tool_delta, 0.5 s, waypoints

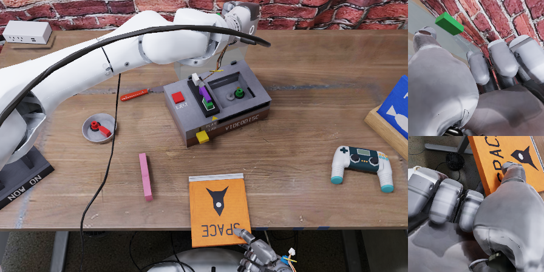R 80 876 252, -82 13 55, -5 -99 16, 37, tips -62 -141 235, -59 -187 235, -28 -145 134, -8 -148 133, 10 -153 129. L 40 583 687, -42 31 85, 90 0 45, 61, tips -75 131 220, -75 204 220, -32 146 134, -10 144 129, 6 152 117. Camera 880, 0 85 53, 100 0 0

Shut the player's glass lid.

R500500500500500500502i500500500m500500500r500500500 L498502549499499500502t500501500r500500500
